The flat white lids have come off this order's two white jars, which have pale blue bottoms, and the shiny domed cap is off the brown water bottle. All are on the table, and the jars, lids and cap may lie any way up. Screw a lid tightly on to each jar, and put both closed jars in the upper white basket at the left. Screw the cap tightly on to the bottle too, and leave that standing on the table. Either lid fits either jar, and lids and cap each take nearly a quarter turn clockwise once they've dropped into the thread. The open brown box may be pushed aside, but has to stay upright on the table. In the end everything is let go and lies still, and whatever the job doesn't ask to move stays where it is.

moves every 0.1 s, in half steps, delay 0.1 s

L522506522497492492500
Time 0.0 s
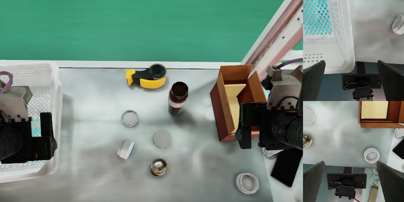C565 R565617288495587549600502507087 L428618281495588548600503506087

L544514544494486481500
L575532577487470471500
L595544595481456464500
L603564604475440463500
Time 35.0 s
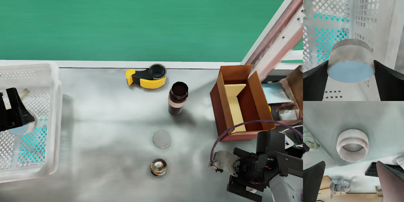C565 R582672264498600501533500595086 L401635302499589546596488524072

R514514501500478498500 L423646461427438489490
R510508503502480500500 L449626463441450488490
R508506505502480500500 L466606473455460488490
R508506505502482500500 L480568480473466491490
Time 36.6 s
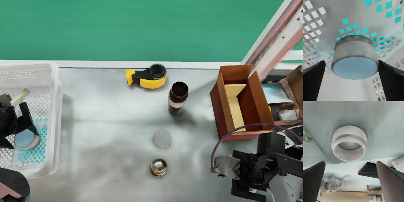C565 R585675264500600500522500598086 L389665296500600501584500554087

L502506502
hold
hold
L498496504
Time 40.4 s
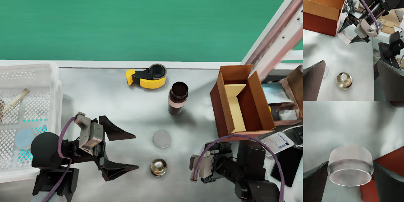C565 R548671288449569552507443582072 L490629279599500513513475404087

R326376489552428569490 L510506463498512500500
R339370463550418561490 L507508471498510500500
R349366439551412553490 L505510470496508500500
R367372415550410543490 L505508470496508500500
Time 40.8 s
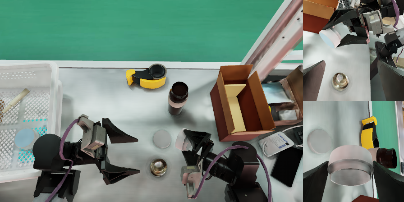C565 R522650291415527545503416555072 L491629277599500511511475404087

R383384400547410535490 L505508472496508500500
R411428399528426521490 L504504478498506500500
R433466403511440511490 L503502486
R455488425502460504490 L501502492
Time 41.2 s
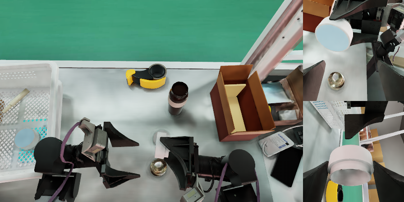C565 R504632279400501509501403526072 L492630274600500508508473404087

R469498447498474502490
R485500470496488500490
R492496483
R495490491
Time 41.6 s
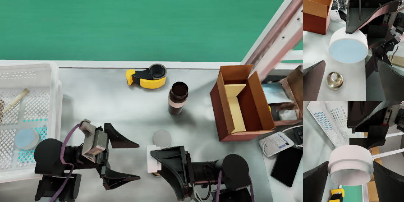C565 R500632272400500495498404526072 L492630273600500507507473404087

R497492494
R496494496
R496492496
R496494498
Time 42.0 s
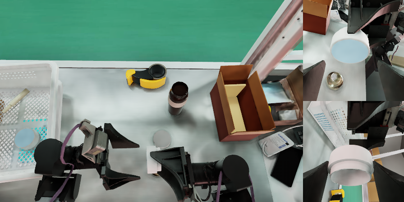C565 R500632271400500494498404526072 L492630273600500507507473404087

R498494500
R500494502
R500494502
R500494502
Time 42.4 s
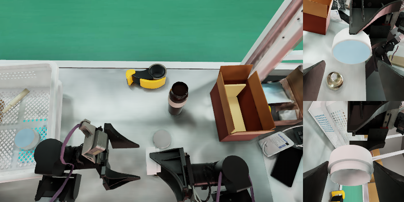C565 R499632270400500494498404527072 L492630273600500507507473404087

R500496504
R500496502
R500496502
R500496502
R500496502
R500496502
R500496502
R500496502
R500496502
R500496502
R500496502
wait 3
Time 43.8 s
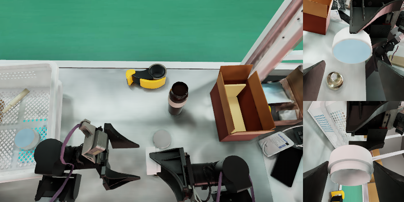C565 R499631270400500494498404526072 L492630273600500507507473404087

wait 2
L517488516502494500500
L533476529506488501500
L545480532506488501500
L547480537510490499500
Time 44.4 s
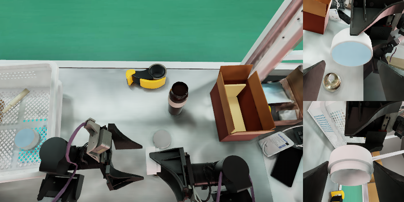C565 R499631270400500494498404526072 L494631273600500508508469405087

L538488528508494501500
L526490521504498500500
L514488517
L509488515506500501500
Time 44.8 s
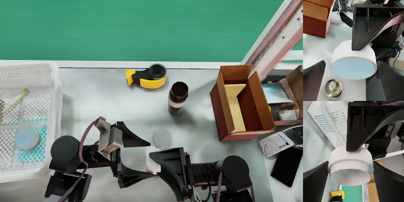C565 R499631270400500494498404526072 L500630275600500510509471405087

L506494503506504501500
L503498490506506501500
L503498490506506501460
L503498492506506501460
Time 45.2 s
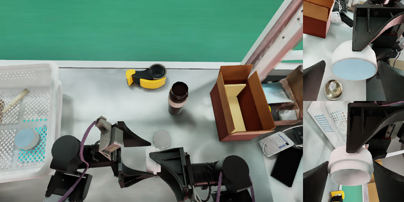C565 R499631271400500494498404527072 L501630275600500509509471405079

L503500494504504500460
L502500496504504500460
R500500498502500500516 L502500496504504500460
R500500498502500500516 L502500496
